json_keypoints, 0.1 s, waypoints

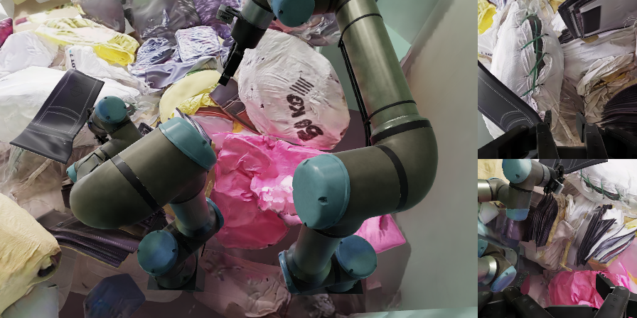R 443 96 573, -22 47 -85, 96 -7 -29, 87. L 421 582 323, 28 59 -75, -74 -37 -57, 36. Camera -159 32 1140, 50 2 -87, 2 -100 -1
{"right": {"points": [469.1, 39.0, 675.1, 391.4, 99.8, 588.1, 494.0, 91.9, 557.3]}, "left": {"points": [387.1, 511.1, 413.1, 400.4, 571.9, 306.7, 441.9, 592.6, 338.7]}}

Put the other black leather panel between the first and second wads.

{"right": {"points": [468.9, 38.9, 675.2, 391.2, 99.7, 588.2, 494.0, 91.8, 557.4]}, "left": {"points": [424.5, 516.4, 408.0, 444.3, 594.5, 314.7, 472.6, 618.5, 358.3]}}
